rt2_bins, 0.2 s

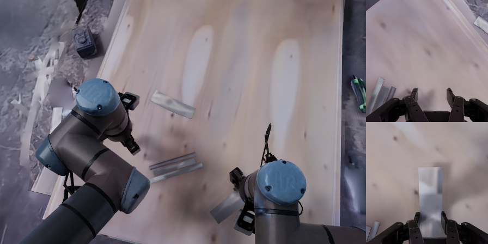R 491 -129 147, 0 1 -100, -66 -75 -1, 44. L 573 238 144, 0 0 -100, 62 79 0, 61. Camera 395 24 907, 34 8 -94, 22 -98 0

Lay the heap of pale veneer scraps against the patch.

0 127 176 127 128 128 104 243 134 173 128 128 128 166 76
